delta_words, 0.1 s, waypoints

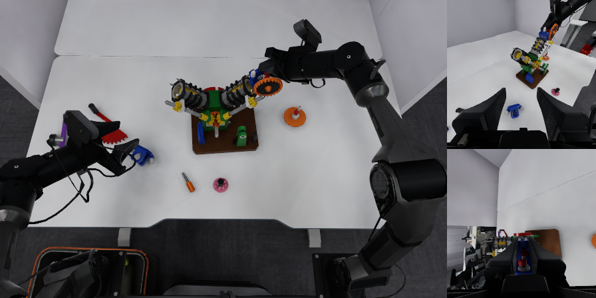R 117 604 475, -66 63 41, 70 71 5, 20. L -219 613 291, 59 49 64, 74 0 -68, 59. Camera 849, 1 92 39, 100 -2 0

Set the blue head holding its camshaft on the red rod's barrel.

R left 3 down 3 near 2 tipaway 0 close 20 L right 0 tipaway 0 open 1
